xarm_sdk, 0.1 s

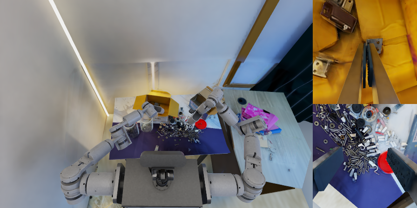R 474 -235 195, 20 14 -97, 76 -65 7, 60. L 632 10 39, 37 -29 -88, -33 -93 16, 2. Camera -109 20 1275, 55 0 -83, 1 -100 0
right.set_servo_cartesian([473.6, -234.7, 194.9, 176.0, -13.7, 50.6])
right.set_gripper_position(543)
left.set_servo_cartesian([631.6, 10.3, 39.2, 169.4, -26.2, -14.7])
left.set_gripper_position(14)

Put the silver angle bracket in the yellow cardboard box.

right.set_servo_cartesian([473.8, -234.6, 194.9, 176.0, -13.8, 50.7])
right.set_gripper_position(545)
left.set_servo_cartesian([633.3, 9.9, 39.4, 169.7, -26.8, -14.8])
left.set_gripper_position(147)
